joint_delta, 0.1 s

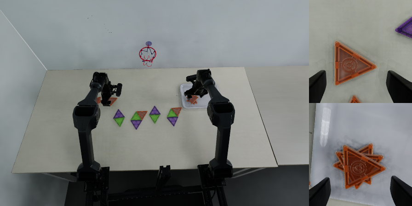R joints -1 132 -106 1 67 -13, 462 -264 54, 1 1 -100, 26 -97 -1, 76. L joints -4 129 -104 -1 67 92, 459 273 41, 2 0 -100, -100 7 -2, 76. Camera -126 21 1024, 49 -3 -87, -2 -100 2

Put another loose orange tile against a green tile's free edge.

R496508488494510506501 L511507495501498520501
